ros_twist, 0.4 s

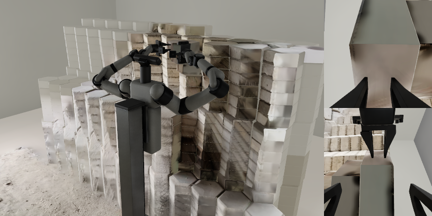R 394 52 1432, 42 91 0, 0 0 100, 89. L 460 176 1437, 87 -49 3, 3 -1 -100, 28. Base. Camera -1130 -1096 1740, 72 61 -34, 64 -76 0

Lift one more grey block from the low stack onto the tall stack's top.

right_twist: {linear: {x: 0.000, y: 0.000, z: 0.000}, angular: {x: 0.00, y: 0.00, z: 0.00}}
right_gripper: {position: 0.090}
left_twist: {linear: {x: -0.008, y: 0.017, z: 0.017}, angular: {x: -0.05, y: -0.06, z: 0.03}}
left_gripper: {position: 0.027}
cmd_vel: {linear: {x: 0.000, y: 0.000}, angular: {z: 0.002}}
